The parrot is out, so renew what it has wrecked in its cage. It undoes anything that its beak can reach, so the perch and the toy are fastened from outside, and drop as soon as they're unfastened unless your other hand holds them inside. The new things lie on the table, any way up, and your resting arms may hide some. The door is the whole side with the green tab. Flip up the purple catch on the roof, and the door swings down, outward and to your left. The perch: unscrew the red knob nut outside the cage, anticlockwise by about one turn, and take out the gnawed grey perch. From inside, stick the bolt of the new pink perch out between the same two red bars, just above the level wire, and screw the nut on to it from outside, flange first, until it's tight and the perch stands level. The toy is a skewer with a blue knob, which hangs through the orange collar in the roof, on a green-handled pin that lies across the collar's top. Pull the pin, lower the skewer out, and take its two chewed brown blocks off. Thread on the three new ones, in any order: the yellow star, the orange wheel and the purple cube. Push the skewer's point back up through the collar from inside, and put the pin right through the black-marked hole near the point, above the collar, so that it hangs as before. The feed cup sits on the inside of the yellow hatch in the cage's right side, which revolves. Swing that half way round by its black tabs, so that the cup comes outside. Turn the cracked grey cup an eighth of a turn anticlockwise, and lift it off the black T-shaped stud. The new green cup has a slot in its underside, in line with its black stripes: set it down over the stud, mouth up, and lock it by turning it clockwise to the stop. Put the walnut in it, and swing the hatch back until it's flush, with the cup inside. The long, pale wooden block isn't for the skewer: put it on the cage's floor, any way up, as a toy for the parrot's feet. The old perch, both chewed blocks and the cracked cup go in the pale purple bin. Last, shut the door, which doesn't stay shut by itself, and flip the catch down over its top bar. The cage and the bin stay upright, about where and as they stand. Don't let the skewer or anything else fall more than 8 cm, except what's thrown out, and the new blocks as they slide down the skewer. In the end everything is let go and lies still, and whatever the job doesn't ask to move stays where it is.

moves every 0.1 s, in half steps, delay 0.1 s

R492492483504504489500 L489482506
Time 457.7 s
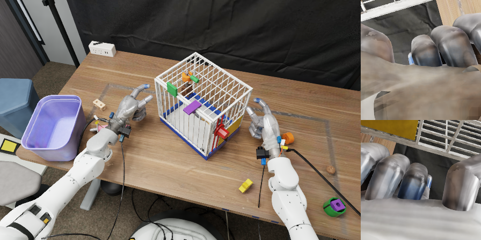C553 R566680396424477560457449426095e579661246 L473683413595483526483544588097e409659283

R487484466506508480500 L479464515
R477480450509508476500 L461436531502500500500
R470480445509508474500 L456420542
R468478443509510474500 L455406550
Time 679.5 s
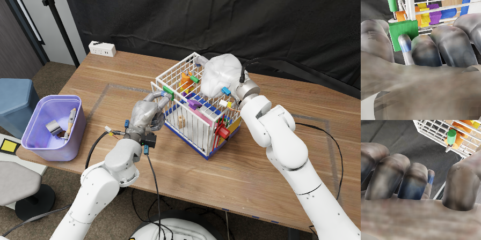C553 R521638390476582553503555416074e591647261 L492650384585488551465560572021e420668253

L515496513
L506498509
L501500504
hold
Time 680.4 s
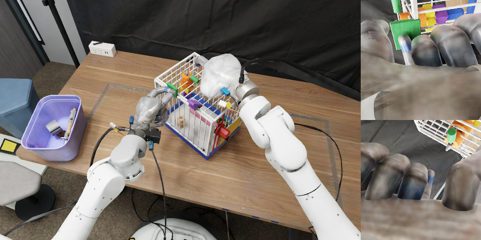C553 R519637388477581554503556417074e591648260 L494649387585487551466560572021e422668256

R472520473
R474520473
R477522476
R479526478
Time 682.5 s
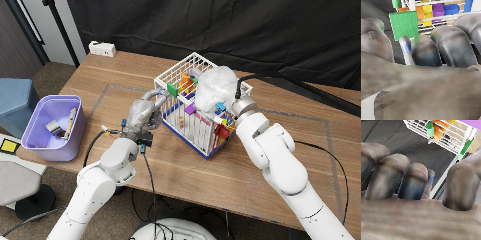C553 R518634372476582552503554416074e594649250 L485649383586486550467561573040e416667251

R535468460 L440502494500498502518
R518486480 L468502494500500500508
R509496492 L485500499
R502502498
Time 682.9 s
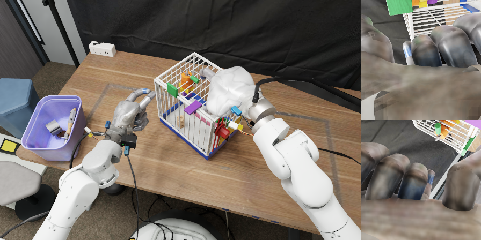C553 R523630367476581553503555417074e598646245 L478649382585486551467560573057e412666247

hold
hold
hold
hold
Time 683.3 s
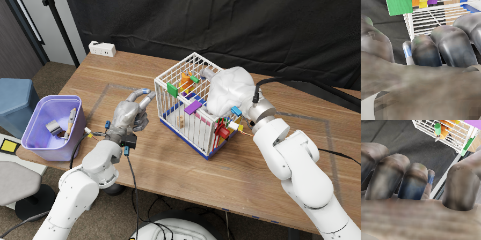C553 R523630367476581553503555417074e598646244 L478650382585486550467560573057e411666247

hold
hold
hold
hold
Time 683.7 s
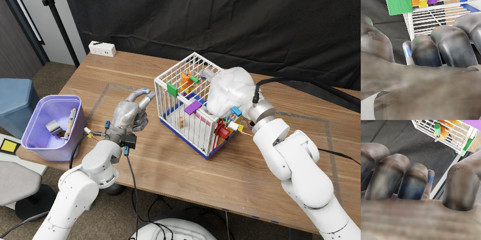C553 R523630367476581553503555417074e598646244 L478650382585486550467560573057e411665247

hold
hold
hold
hold
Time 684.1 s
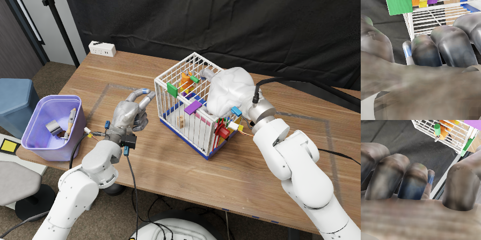C553 R523630367476581553503555417074e598646244 L478650382585486550467560573057e411665247

done
